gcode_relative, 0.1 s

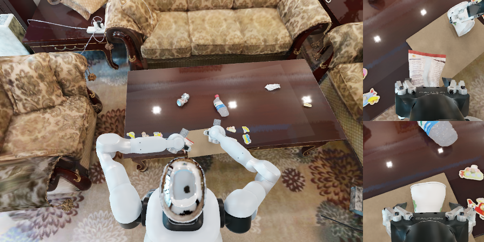R 588 -215 548, 41 -8 -91, -19 -98 0, 98. L 463 -2 607, 30 -15 -94, -47 -88 -1, 71. Camera -92 -2 1929, 50 2 -87, 2 -100 -1

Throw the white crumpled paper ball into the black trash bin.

T1 G91 G1 X0.7 Y-1.1 Z-2.9 A0.0 B0.0 C0.0 S93.1
T2 G91 G1 X-25.1 Y16.2 Z-2.7 A0.4 B1.2 C0.8 S29.9
